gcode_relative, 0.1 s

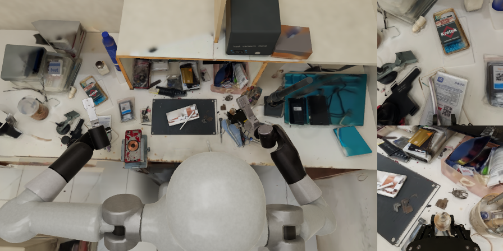R 481 -153 71, 64 41 -65, 55 -84 2, 27. L 366 467 65, 35 33 -88, 44 -89 -15, 26. Camera 54 47 1168, 31 1 -95, 4 -100 0

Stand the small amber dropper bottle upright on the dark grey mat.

T1 G91 G1 X9.0 Y25.4 Z-1.7 A0.3 B-0.5 C2.2 S0.0
T2 G91 G1 X1.1 Y-16.2 Z11.6 A-1.7 B-0.5 C-7.1 S27.2
